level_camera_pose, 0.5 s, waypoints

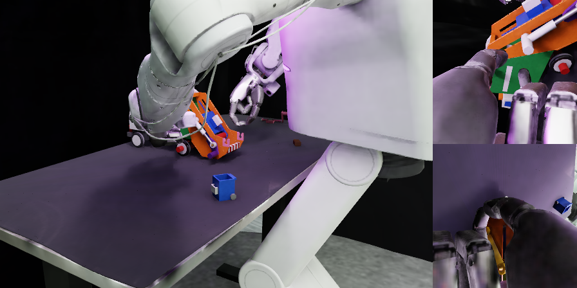R 91 262 1201, 14 88 -45, 90 -30 -32, 0, tips -32 -92 190, -31 -96 190, -18 -75 99, 1 -78 91, 19 -87 80. L -94 201 1018, 57 8 82, -54 78 31, 25, tips -43 79 196, -41 111 196, -17 75 101, 3 76 93, 21 82 84. Camera 338, 0 26 97, 100 0 0
R523565550514588455590470468000t500500500i500500500m500500500r500500500l500500500 L477550504557508582446578531025t500500500i500500500m500500500r500500500l500500500

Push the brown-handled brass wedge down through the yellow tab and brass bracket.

R554571555515599507598485490000 L470539501578544545438568540028t500501500i500499500
